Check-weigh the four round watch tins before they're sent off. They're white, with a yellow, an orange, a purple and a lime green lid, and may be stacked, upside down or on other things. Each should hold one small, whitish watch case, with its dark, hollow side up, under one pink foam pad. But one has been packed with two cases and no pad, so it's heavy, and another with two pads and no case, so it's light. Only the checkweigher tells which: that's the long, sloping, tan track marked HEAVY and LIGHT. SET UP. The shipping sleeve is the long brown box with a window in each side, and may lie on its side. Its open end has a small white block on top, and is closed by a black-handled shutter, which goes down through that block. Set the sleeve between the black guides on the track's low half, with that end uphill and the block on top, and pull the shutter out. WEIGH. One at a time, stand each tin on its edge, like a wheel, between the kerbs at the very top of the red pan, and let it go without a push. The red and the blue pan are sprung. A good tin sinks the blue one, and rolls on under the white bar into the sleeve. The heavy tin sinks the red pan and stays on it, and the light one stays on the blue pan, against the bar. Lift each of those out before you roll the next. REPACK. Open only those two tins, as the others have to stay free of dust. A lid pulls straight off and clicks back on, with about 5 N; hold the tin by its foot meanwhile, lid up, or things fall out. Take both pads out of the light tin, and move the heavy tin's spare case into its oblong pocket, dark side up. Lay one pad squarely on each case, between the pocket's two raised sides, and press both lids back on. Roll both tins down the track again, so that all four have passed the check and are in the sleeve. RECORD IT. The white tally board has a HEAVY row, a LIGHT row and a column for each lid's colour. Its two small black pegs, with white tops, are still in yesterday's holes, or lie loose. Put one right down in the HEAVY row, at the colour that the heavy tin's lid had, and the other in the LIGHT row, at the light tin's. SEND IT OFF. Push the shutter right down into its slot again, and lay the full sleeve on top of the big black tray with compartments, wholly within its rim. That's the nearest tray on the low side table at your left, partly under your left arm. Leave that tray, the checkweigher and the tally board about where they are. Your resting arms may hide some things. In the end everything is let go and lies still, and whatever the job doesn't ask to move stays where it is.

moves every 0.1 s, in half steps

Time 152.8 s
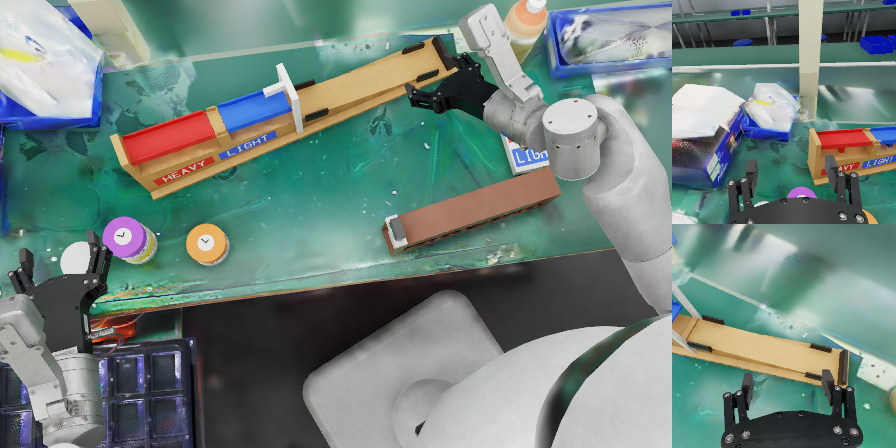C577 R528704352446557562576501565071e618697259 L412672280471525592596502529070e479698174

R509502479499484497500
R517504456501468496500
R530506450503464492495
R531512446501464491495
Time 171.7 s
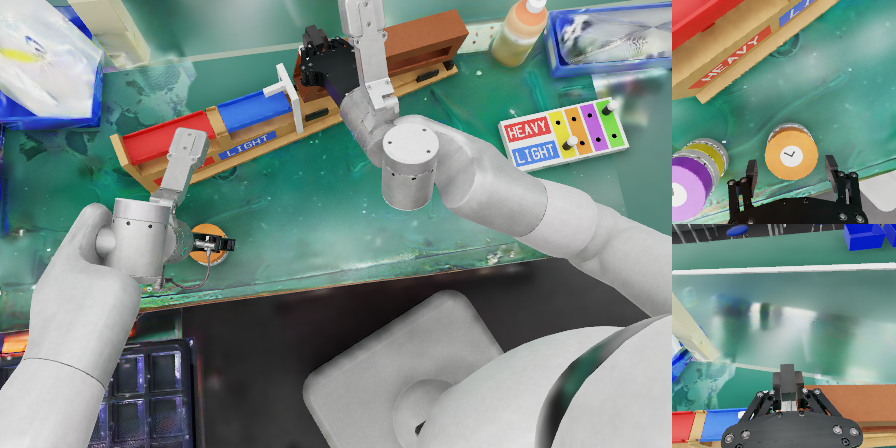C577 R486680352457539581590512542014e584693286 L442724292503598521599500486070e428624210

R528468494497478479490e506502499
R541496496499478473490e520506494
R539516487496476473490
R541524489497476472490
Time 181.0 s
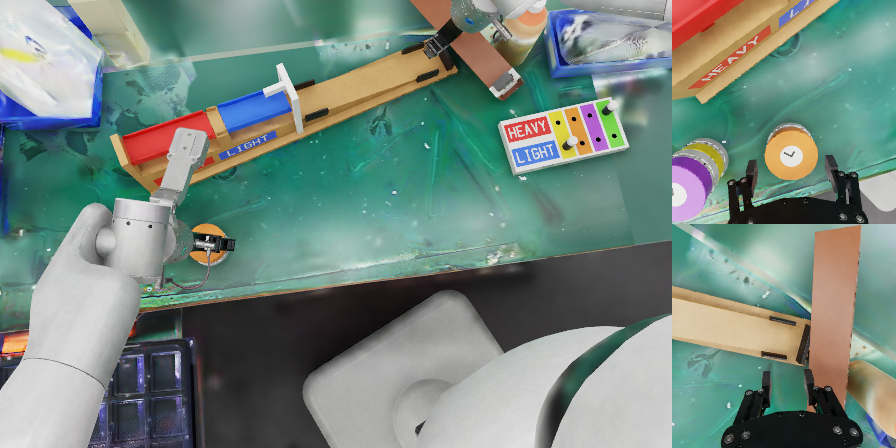C577 R534711368488596524575492566034e608615321 L442724292503598521599500486070e428624210

hold
R503502499
hold
hold
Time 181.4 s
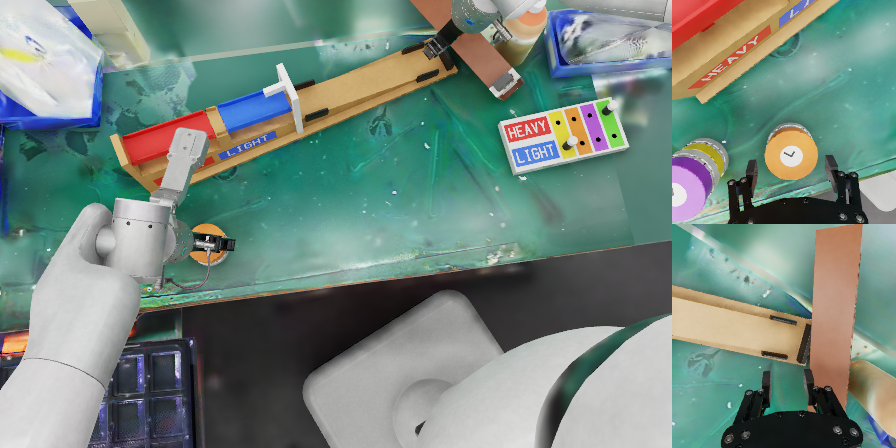C577 R535711368489596524575493566034e608616321 L442724292503598521599500486070e428624210

R502500501503478495532
R502500501505454489532
R499500497507432483521
R498500496509416479505
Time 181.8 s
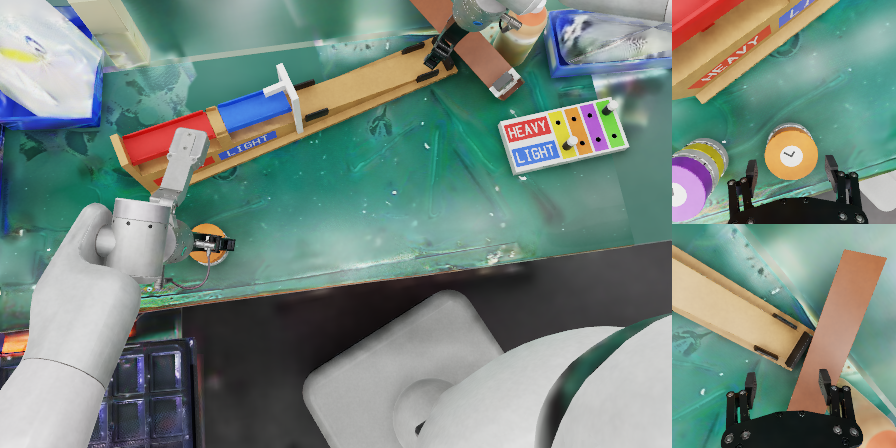C577 R535711369488596525545483588065e608616321 L442724292503598521599500486070e428624210

R499502494509402475500
R502500494511388469500e473454494
R503496495513376465500e474454492
R506496494514370464500e478460493
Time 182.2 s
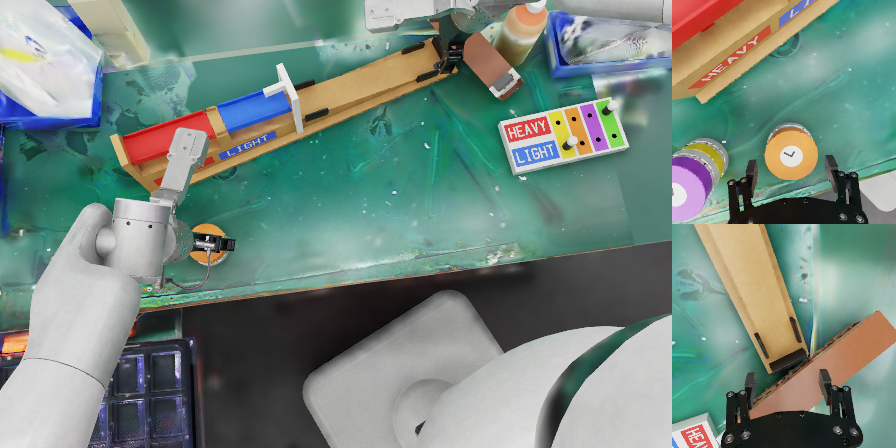C577 R534712369486596524478473594066e605610320 L442724292503598521599500486070e428624210

R510498495514370461500e484470495
R510498495514378464500
R504498498511396472500
R500496500511404476500e504506501
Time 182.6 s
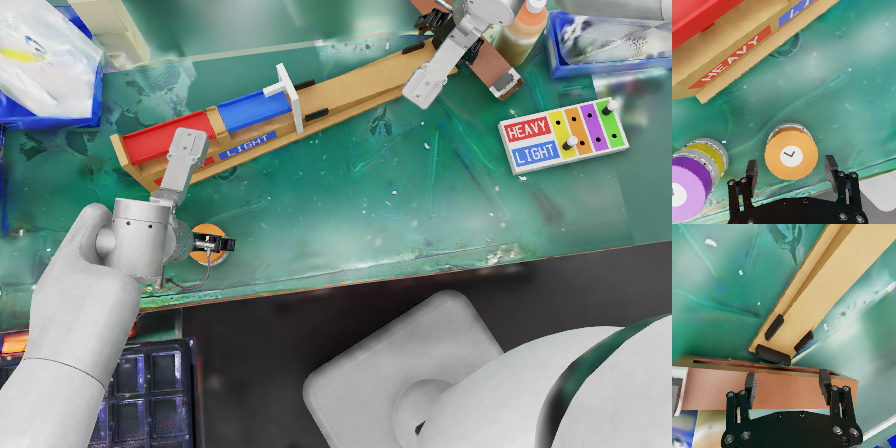C577 R535712368489597523410481539066e602606319 L442724292503598521599500486070e428624210

R499494502510416478500e514520504
R499502497507428483500
R503506502506450480500
R510504507505472477500e488518507
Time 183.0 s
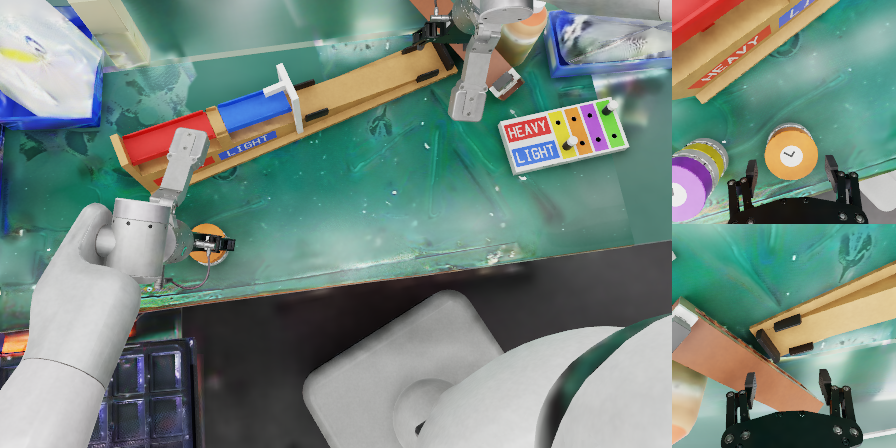C577 R536711368494597525400495494066e602608320 L442724292503598521599500486070e428624210

R508500510508476477500e489524510
R508510505505476477500
R508510505506476476500
R506504506508476477500e483520508
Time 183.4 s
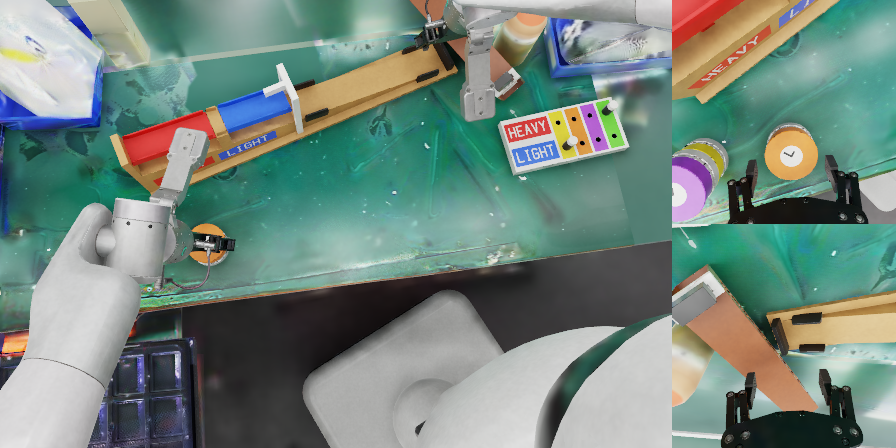C577 R538712370506595531404513477066e598610321 L442724292503598521599500486070e428624210

R507504507508476477500e490528508
R508510505504478479500
R510510507505476477500
R507506507506474476500
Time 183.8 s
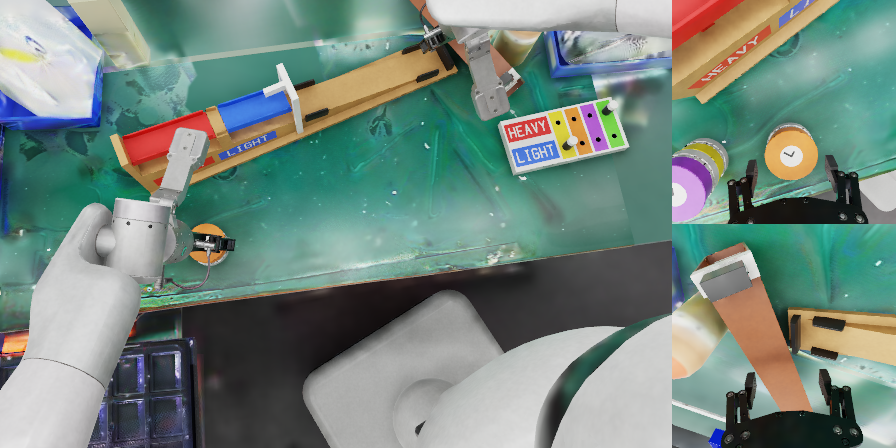C577 R540713372515592537413530461066e595613322 L442724292503598521599500486070e428624210

R508506505508476474500
R507504507508476474500e482518505
R507504507506476476500e488520504
R508510503505476477500
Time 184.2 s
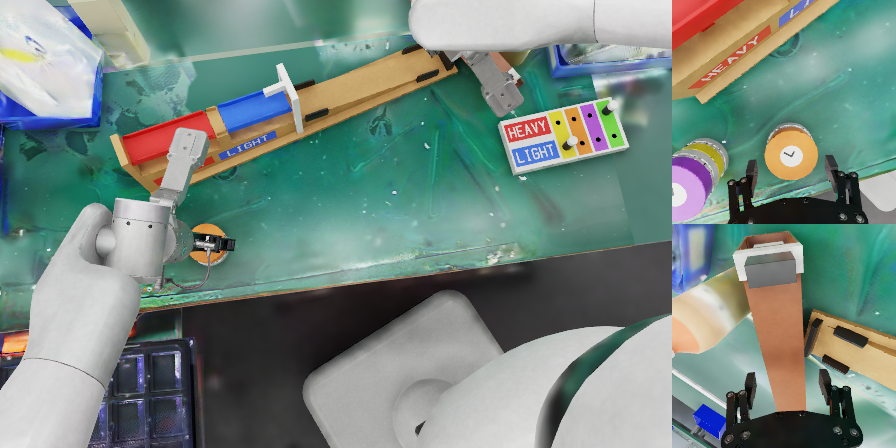C577 R543713375524586546428547450066e591615322 L442724292503598521599500486070e428624210

R506506502504486486500
R499504497
hold
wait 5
R504512505
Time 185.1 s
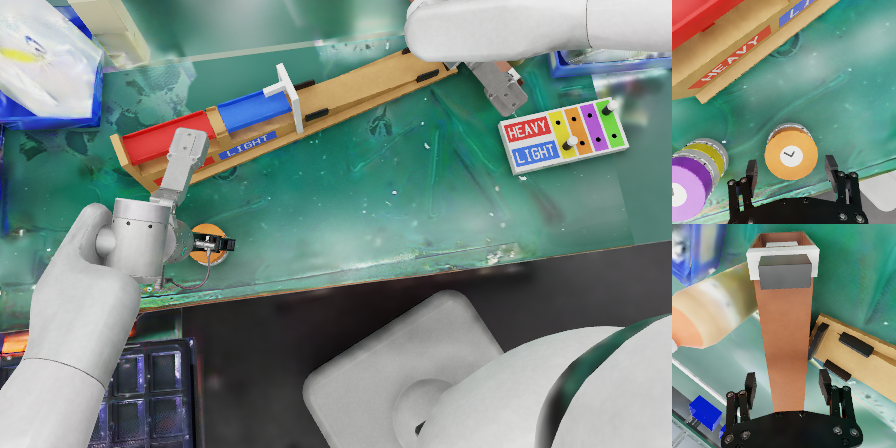C577 R543714375526584548432551447066e590616323 L442724292503598521599500486070e428624210

R508524510
R512532510
R512528508
R512524508e509528504
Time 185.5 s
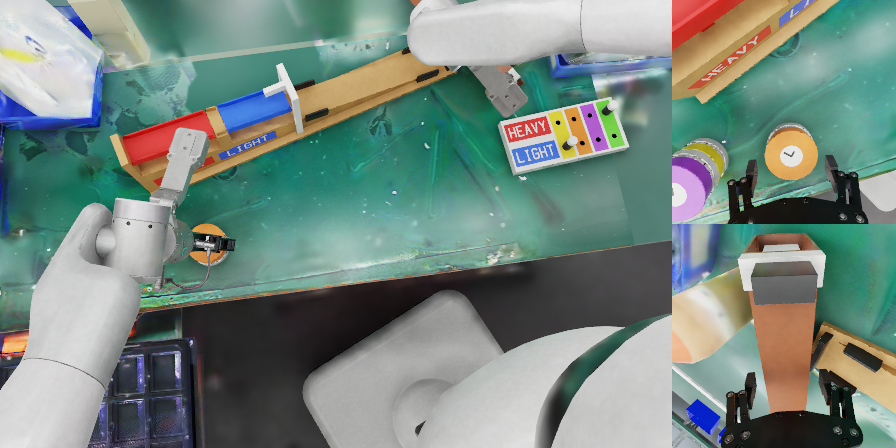C577 R545719377526584548432551447066e590618323 L442724292503598521599500486070e428624210

R510518507e511528505
R511518502
R509516504
R507512504
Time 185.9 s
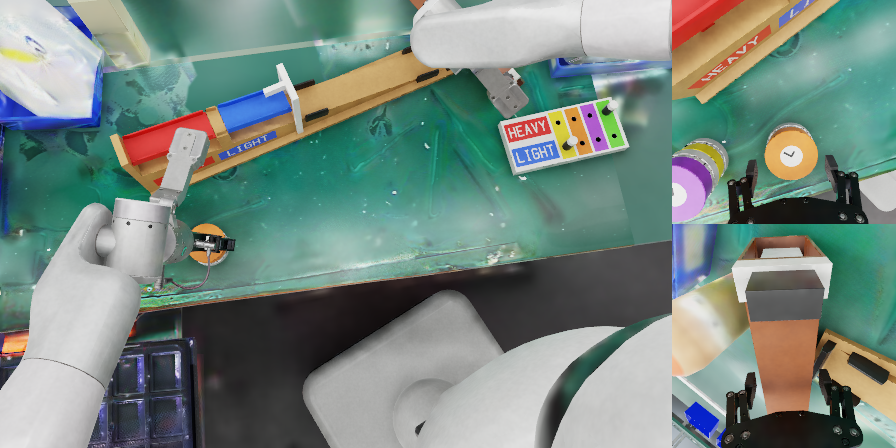C577 R546722378526584548432551447066e591622324 L442724292503598521599500486070e428624210

R507512504
R507510504
R505506503501500498460
R503502502500500500460e504510501
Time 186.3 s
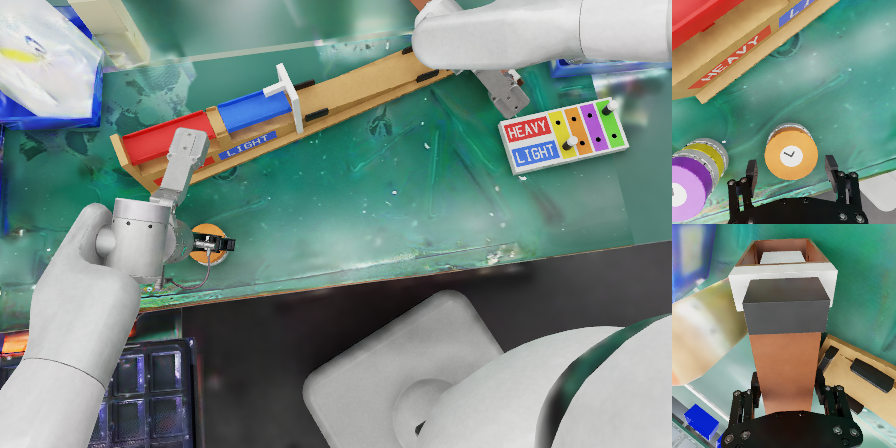C577 R547724378526584548432551447051e591623324 L442724292503598521599500486070e428624210

R502500501500500500472e506510502
R502502501500500500480
R502502501500500500480
R502500501500500500480
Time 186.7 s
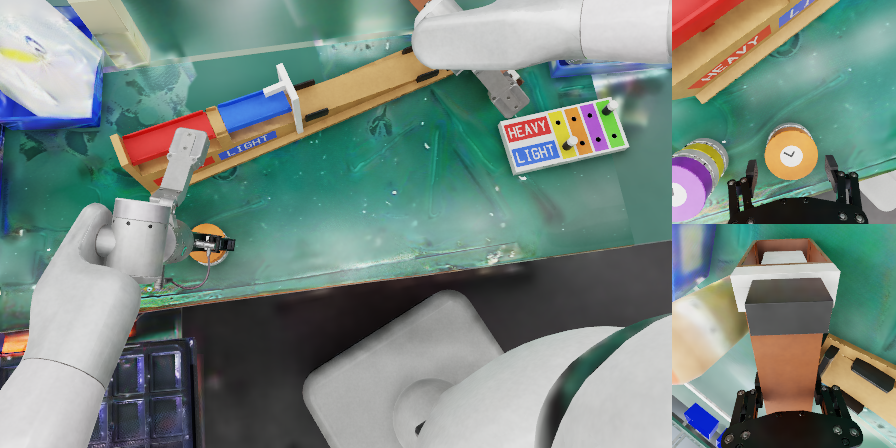C577 R547724378526584548432551447047e592624324 L442724292503598521599500486070e428624209

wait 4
R500494500 L514488512513496502500
R498486499 L531476522528492501500
R497474498 L540472524533490500460
R496462499 L541474522533490500460
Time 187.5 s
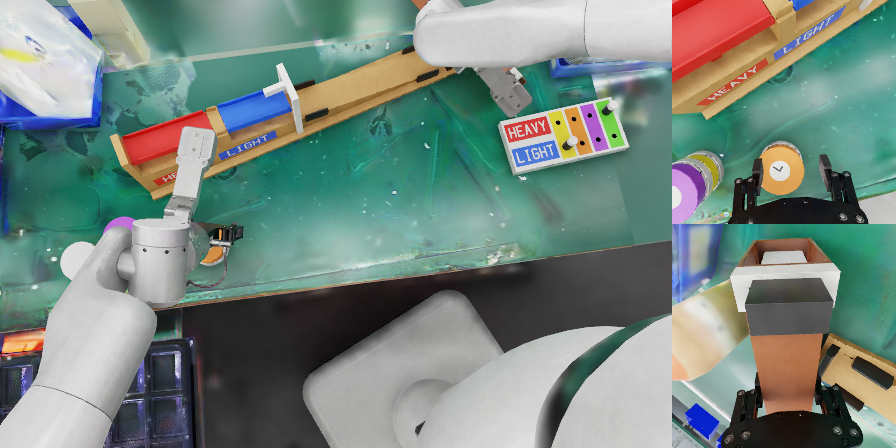C577 R547721378527584547432551447047e593622324 L447719297499592540600504492049e426625203

R491452499 L542474520533490500463
R489444498 L540474519532490499483
R487448498498514511490 L540476519532490499493
R487454498497528519490 L539476521532488499500
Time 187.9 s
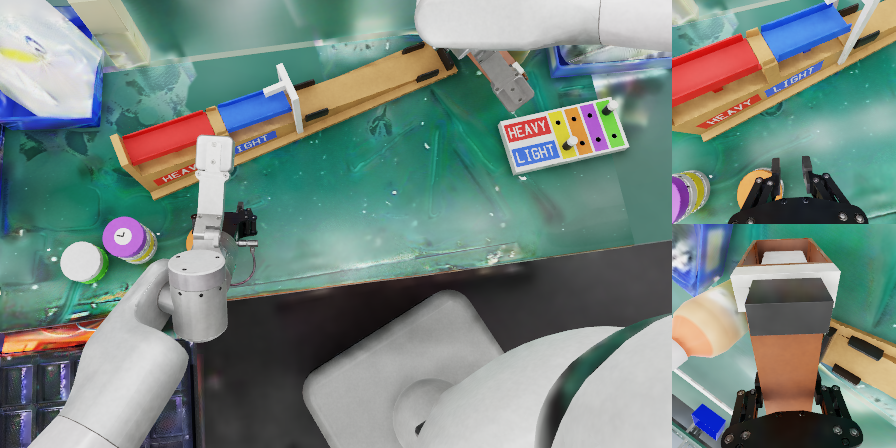C577 R546713376526586544427547451047e594618323 L455713303495579561600506501022e426629198

R482460502499534521490 L542476520532490499500
R477464499500536519490e484470495 L542476520532490499500e501538496
R467476495500536519490e470472495 L540476519532490499500e502542501
R462482496502534516490 L543478518532490499500
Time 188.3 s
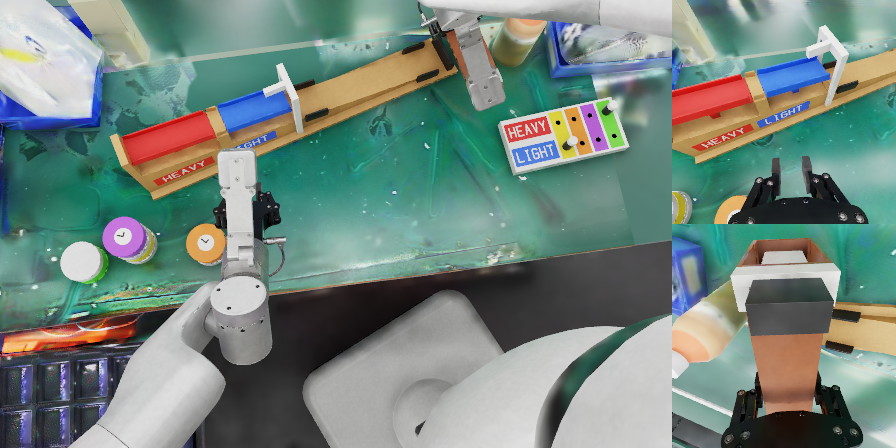C577 R541708374524590535410535472047e592614322 L462707308489562578599505511022e426635199

R462492492500534514490 L545478520532490499500
R460500488500536514490 L546478521532490499500
R461502486500536514490e460492495 L545480520529490500500
R461502486498536513490e458488494 L546482521529492500500
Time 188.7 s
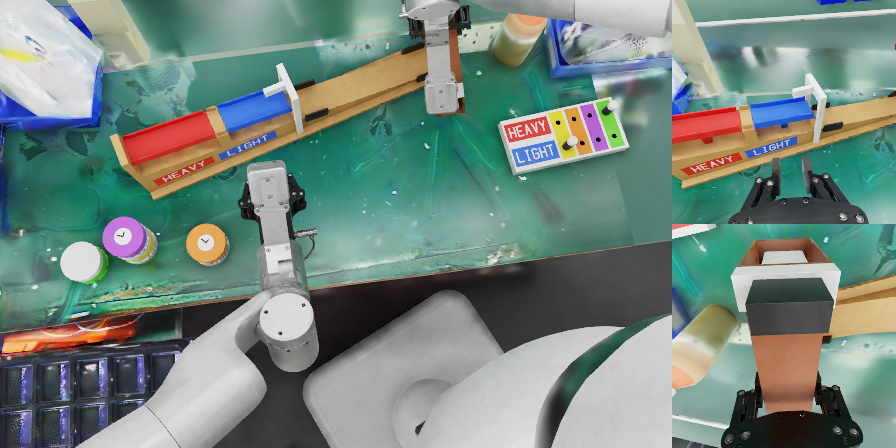C577 R534709371523594527403524497047e586615322 L470700314482541589598502519022e428642205

R462494492500536512490 L529494510517496499500
R461494491500536512490 L510508499e504520501
R462500485500536512490 L497504498e500510493
R462500485500536512490e467496493 L496502499
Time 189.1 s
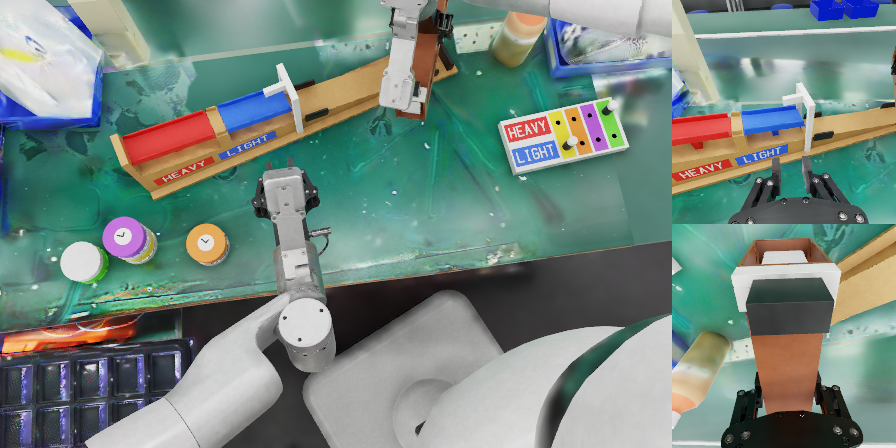C577 R527709369521596520404516524047e580615321 L473700314481537591598500520022e429646208

R462498485500536512490e463492490 L496502499
R462492492501536510490
R460490488500538512490
R462492485498538511490
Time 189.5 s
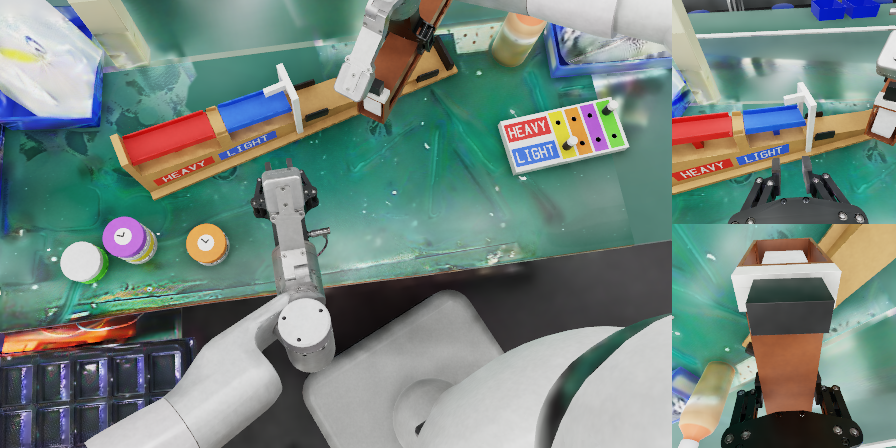C577 R520707367518597514414509550047e574615320 L473700314481537591598501520022e429646207

R462492485498536511490
R462490485498538511490e471494490
R463488483499538509490e469492489
R462482492502536508490
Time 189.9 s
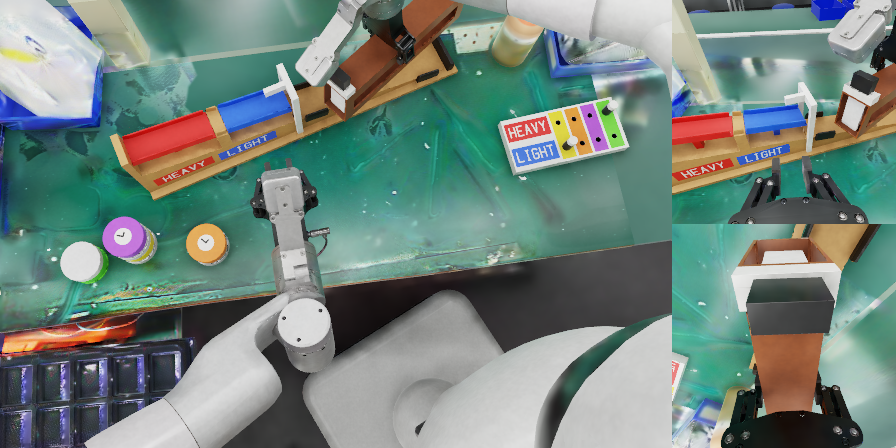C577 R513706364514599508431504572047e570616319 L473701314481537591598501520022e429646207

R474488492500520507490
R481504492499518504490
R480512490498524506490
R478512490498524506490
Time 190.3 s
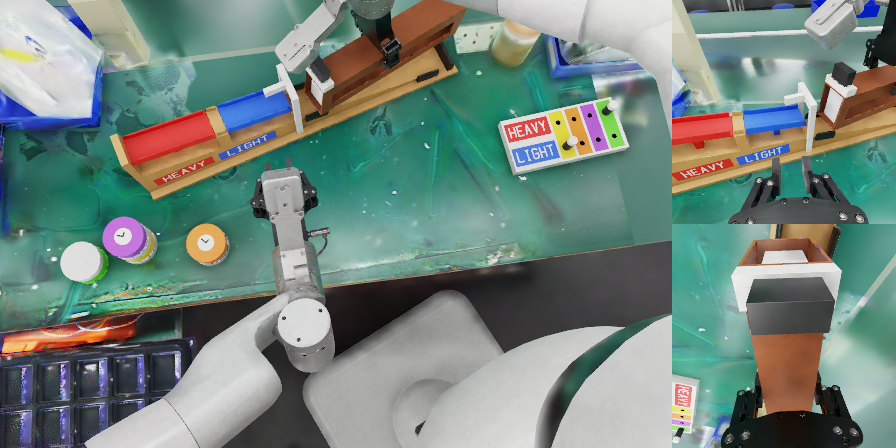C577 R509707362511599506443501582047e568617319 L473700314481537591598501520022e429646207

R487506494498512503490e486496493
R492508495498508503490e487494494
R494506501502512501490
R493508500501514503490
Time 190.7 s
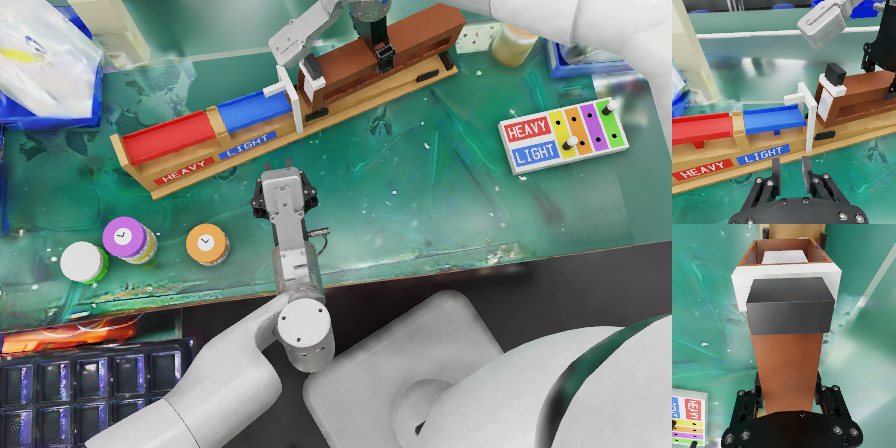C577 R508709362509599504451501587047e566617318 L473700314481537591598501520022e429646207

R492512497499514504490
R493512496499514504490
R495508497499510502490
R498504496
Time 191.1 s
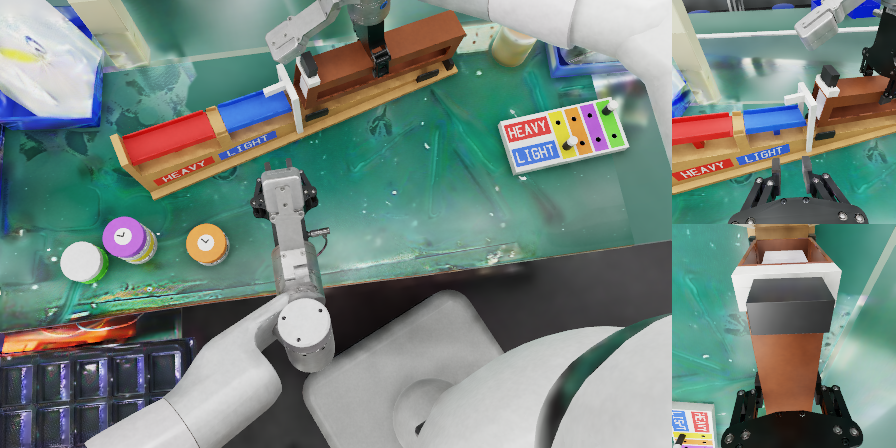C577 R507711362508600503458500591047e566619318 L473700314481537591598501520022e429646207

R497500498
R495498497
R495498497
R496498495
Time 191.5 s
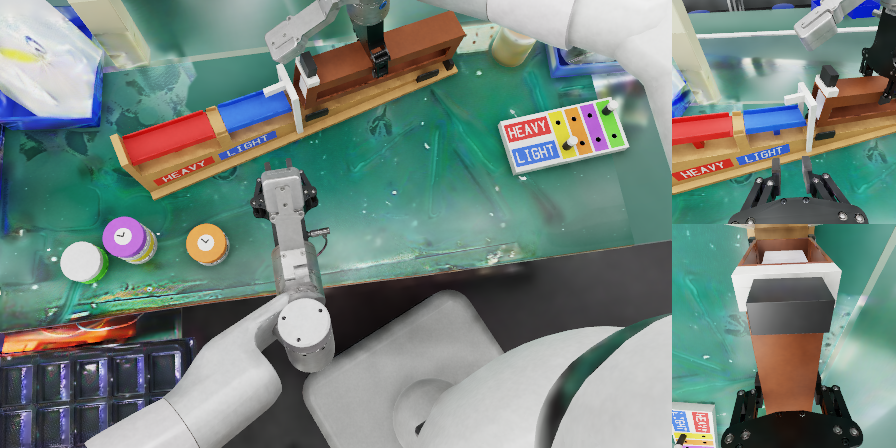C577 R507711362508600503458501591047e566619318 L473700314481537591598501520022e429646207

R497498498
R498500499
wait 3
R497502501497500501490
R496506499
R496510499
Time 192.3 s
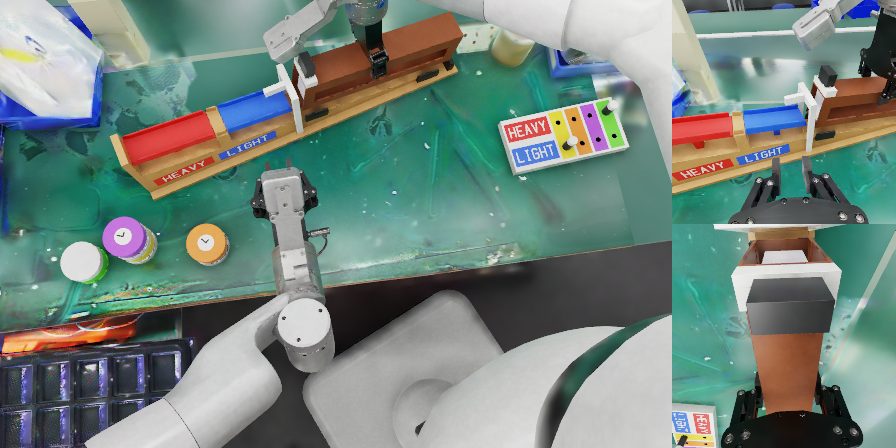C577 R506711361508600502459502591047e565620318 L473700314481537591598501520022e429646207

R498512499
R497512501
R497514501
R498512499
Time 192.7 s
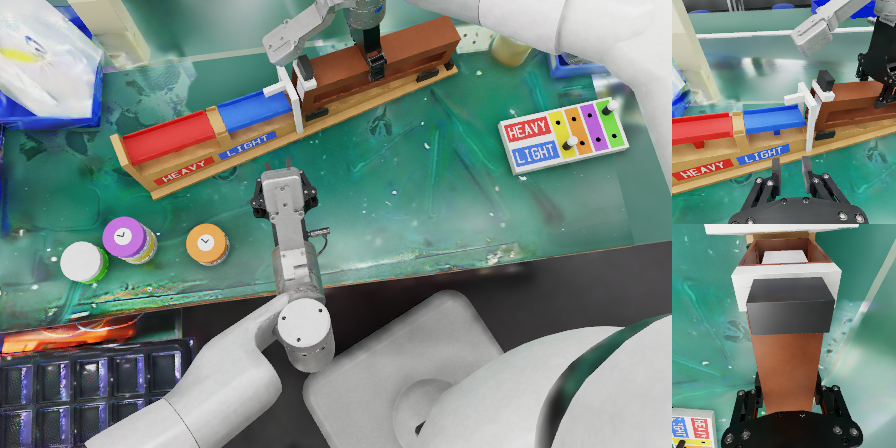C577 R506714361508600502459501591047e564621318 L473700314481537591598501520022e429646207

R498512499
R498514499
R498512499
R498512499
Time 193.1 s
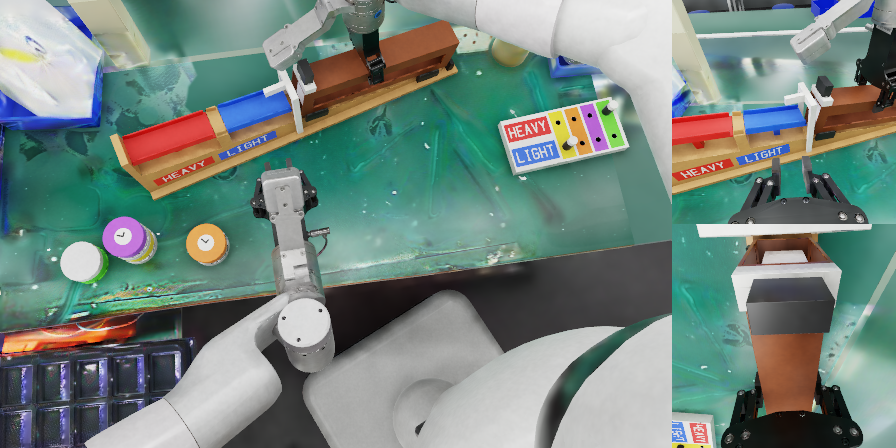C577 R506716361508600502459502591047e564623318 L473700314481537591598501520022e429646207

R497514501
R498512499
R498506499
hold
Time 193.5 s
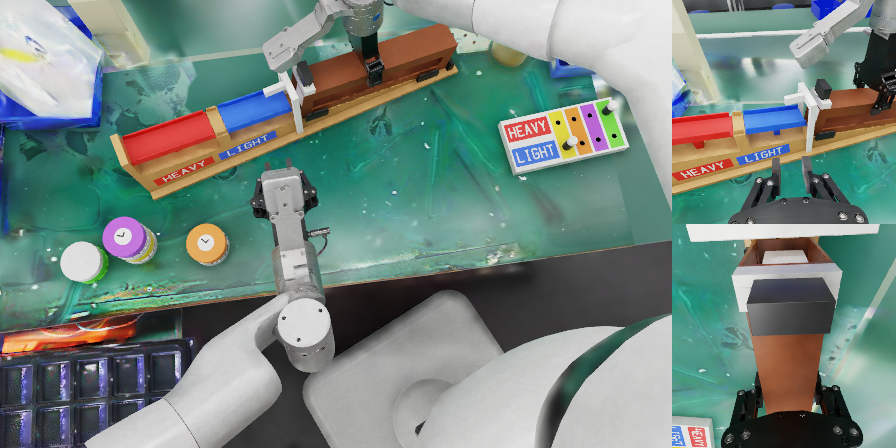C577 R505717361508600502459502591047e563624318 L473700314481537591598501520022e429646207

hold
hold
R500502500497498501516
R500502500497498501516
R501502498500500500514
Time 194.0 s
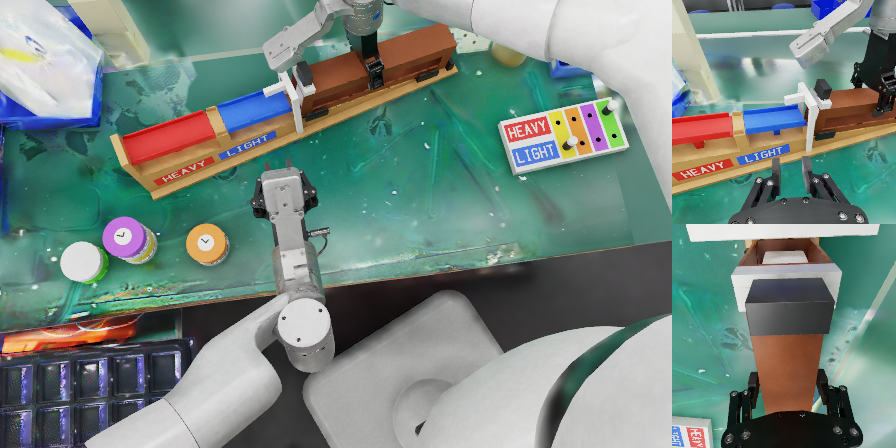C577 R505718361507600501458502591061e563624318 L473700314481537591598501520022e429646207

hold
hold
R502498504
R501498503
R502498504493500514500
